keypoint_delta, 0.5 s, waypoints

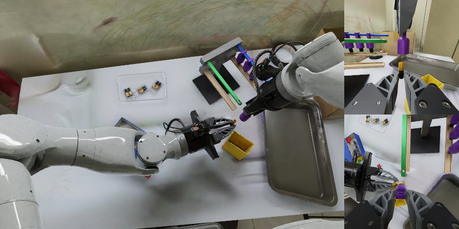R 225 666 260, -26 96 4, 83 21 52, 19. L 188 746 246, 90 20 38, 39 -4 -92, 7. Camera 864, 2 94 35, 100 -2 0

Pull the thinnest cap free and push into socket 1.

R472515498557513535526497516 L415480501487548480496546469
